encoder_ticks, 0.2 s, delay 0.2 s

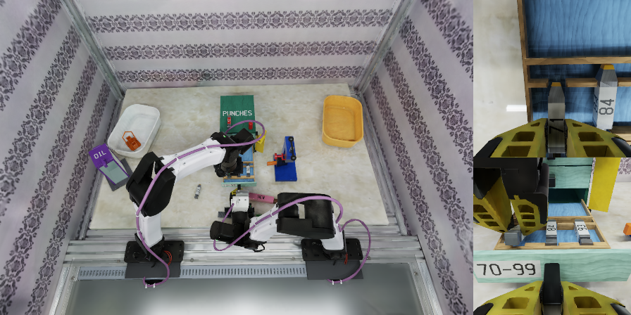R joints 85 115 45 12 78 57, 196 8 62, 99 1 -17, 1 -100 0, 12. L joints -48 109 82 -57 -7 -46, 274 46 74, 17 2 -98, -1 -100 -2, 12. Camera -162 3 957, 49 1 -87, -1 -100 -2
3013,3354,2564,2186,2939,2700,12,1507,3291,2981,1401,1965,1524,12

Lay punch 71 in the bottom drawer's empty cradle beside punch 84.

3013,3354,2564,2186,2939,2700,0,1536,3317,3014,1408,1973,1543,0
